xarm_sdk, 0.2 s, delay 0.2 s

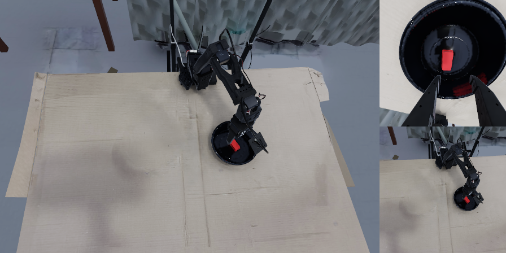R 224 95 62, 11 5 -99, 51 -86 2, 35. Camera 480 -111 702, -42 10 -90, 8 99 8
arm.set_servo_cartesian([224.1, 94.8, 61.5, 179.1, -6.9, 31.1])
arm.set_gripper_position(264)

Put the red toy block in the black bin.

arm.set_servo_cartesian([223.0, 94.4, 98.2, 179.0, -7.7, 31.1])
arm.set_gripper_position(350)
